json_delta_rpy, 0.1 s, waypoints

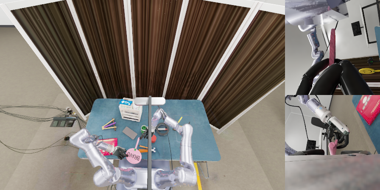R 276 44 249, -49 85 -20, 28 -6 -96, 30, tips -14 97 114, -32 117 142, -31 74 86, -43 74 67, -58 71 57. L 150 140 192, -21 -93 29, 27 -34 -90, 6, tips 16 99 108, 42 103 136, 34 77 77, 47 83 63, 62 81 51. Camera -63 18 1289, 62 2 -79, 3 -100 0

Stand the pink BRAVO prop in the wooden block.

{"right": {"position": {"x": 1.6, "y": -3.0, "z": 3.1}, "rotation": {"roll": -0.1, "pitch": 0.1, "yaw": 0.0}, "grip": 0.37, "thumb": {"thumb_x": 0.2, "thumb_y": 0.3, "thumb_z": -0.8}, "index": {"index_x": 0.1, "index_y": -1.1, "index_z": -0.3}}, "left": {"position": {"x": -2.8, "y": 2.8, "z": -2.9}, "rotation": {"roll": 0.4, "pitch": 0.3, "yaw": -0.5}, "grip": 0.00, "thumb": {"thumb_x": 0.2, "thumb_y": -0.1, "thumb_z": 0.4}, "index": {"index_x": -0.1, "index_y": -0.6, "index_z": -0.4}}}
